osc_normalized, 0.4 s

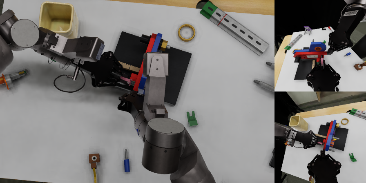R 340 25 118, 49 29 -82, 9 -95 -29, 0. L 383 52 88, -20 -84 -50, -97 23 0, 7. Camera 149 -7 1087, 20 2 -98, 10 -99 0

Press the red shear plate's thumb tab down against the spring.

[0.000, 0.000, 0.000, 0.000, 0.000, 0.000, 1.00, -0.011, -0.050, -0.002, -0.001, 0.000, 0.000, 1.00]
